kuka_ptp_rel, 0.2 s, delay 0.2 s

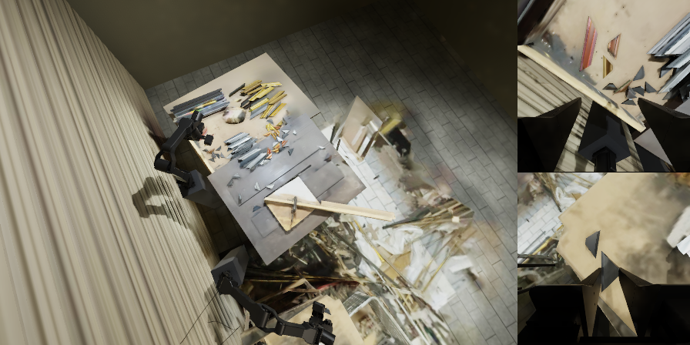R joints -48 139 109 -35 -5 -8, 381 -713 32, 33 -26 -91, -64 -77 -1, 23. L joints 47 89 64 -65 0 -1, 178 500 129, 1 2 -100, 75 -66 -1, 86. Camera 296 -107 1340, 10 22 -97, 91 -42 0

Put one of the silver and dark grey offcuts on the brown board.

R: PTP_REL {A1 -0.01, A2 1.75, A3 -0.06, A4 1.80, A5 -0.01, A6 -0.02}
R: GRIP(18.2)
